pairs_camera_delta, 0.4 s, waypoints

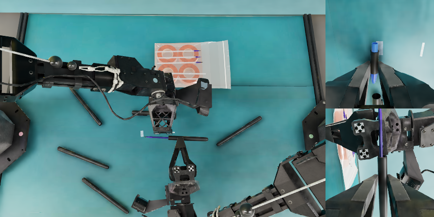R 39 80 706, -9 -95 29, -1 -29 -96, 9. L 10 9 823, 12 30 95, -3 95 -30, 7. Camera 801, 0 -30 -95

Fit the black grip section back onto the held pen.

R: position x=+0 y=+0 z=+0 rotation rx=+0.1 ry=+0.0 rz=+0.0 grip=-9 | L: position x=-13 y=-3 z=-35 rotation rx=+0.1 ry=+0.0 rz=+0.2 grip=-7
